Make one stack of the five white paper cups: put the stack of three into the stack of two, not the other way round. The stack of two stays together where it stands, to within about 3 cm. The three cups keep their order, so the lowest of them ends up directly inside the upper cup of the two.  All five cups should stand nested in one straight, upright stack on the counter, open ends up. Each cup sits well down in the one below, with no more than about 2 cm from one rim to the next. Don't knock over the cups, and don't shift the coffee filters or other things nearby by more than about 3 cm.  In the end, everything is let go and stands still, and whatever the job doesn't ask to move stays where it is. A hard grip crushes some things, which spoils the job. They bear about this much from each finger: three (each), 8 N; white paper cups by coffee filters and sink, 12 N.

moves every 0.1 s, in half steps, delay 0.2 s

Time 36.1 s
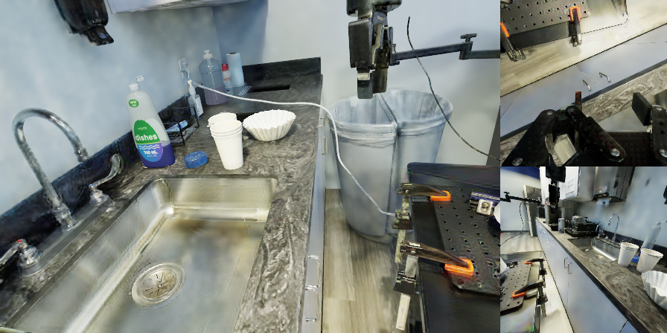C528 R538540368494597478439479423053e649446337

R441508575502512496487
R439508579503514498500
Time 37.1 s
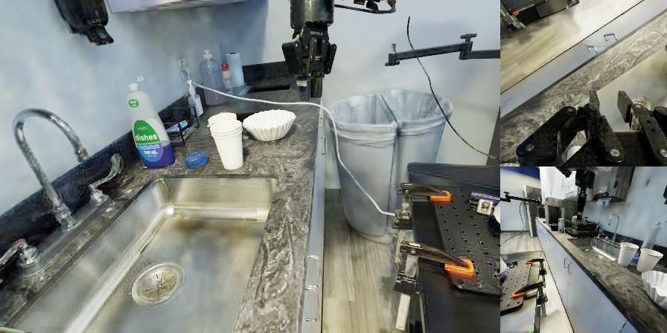C528 R518543392489598481428479434030e623436348

R434512585504518499500
R446510571503514498500
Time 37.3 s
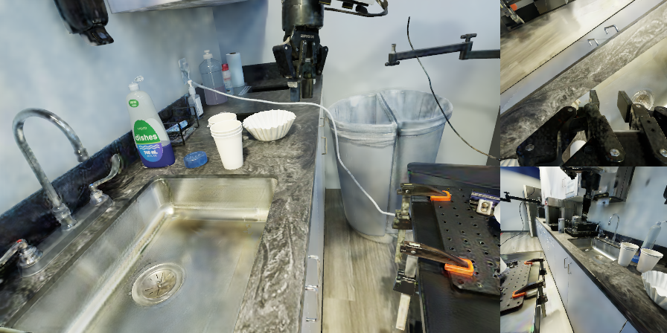C528 R515544396489598482426480436030e618436351

R443512574503514498500
R439514579504514499500
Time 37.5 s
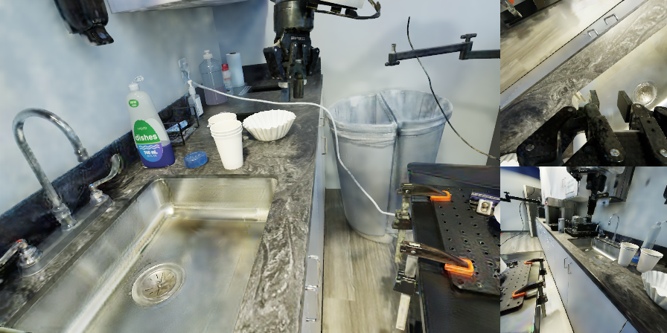C528 R512545399488598483424480438030e615436353

R433514587504518499500
R445514572503514500500
